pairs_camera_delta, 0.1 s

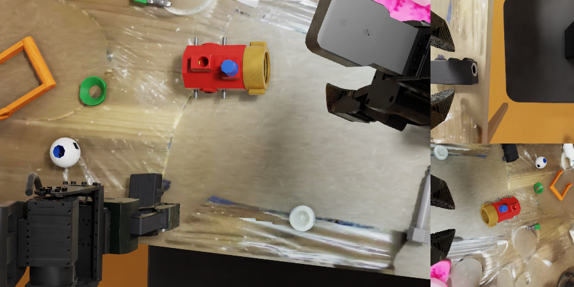R 130 -73 749, -30 -11 95, 35 -94 0, 30. L -92 83 925, 24 -3 97, -97 -4 24, 57. Camera 901, -25 -8 -96

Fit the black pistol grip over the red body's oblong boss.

R: position x=+0 y=+0 z=+0 rotation rx=-0.1 ry=-0.1 rz=+0.0 grip=+1 | L: position x=+2 y=+0 z=+8 rotation rx=+0.0 ry=+0.1 rz=+0.2 grip=-1
